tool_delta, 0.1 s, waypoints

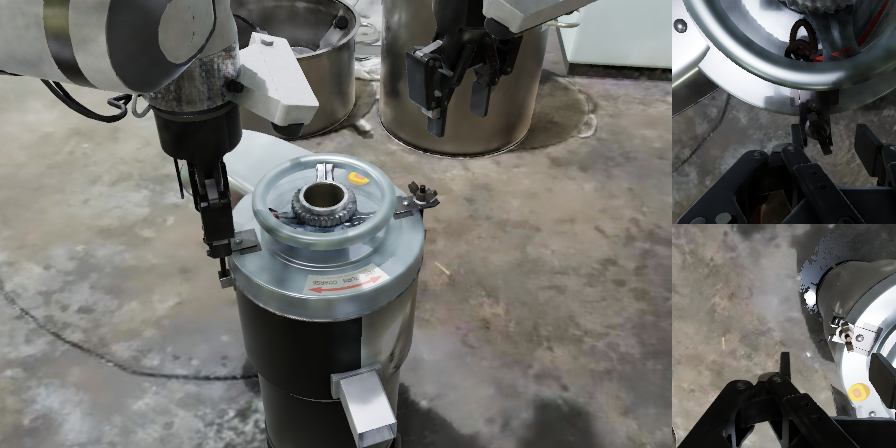R 124 373 601, 0 100 2, -80 1 -59, 60. L -129 453 509, 0 100 -1, 27 0 -96, 44. Camera 428, -1 66 76, 100 1 0

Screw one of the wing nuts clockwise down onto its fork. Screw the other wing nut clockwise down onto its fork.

R500500500500499501501 L502495505501500498501
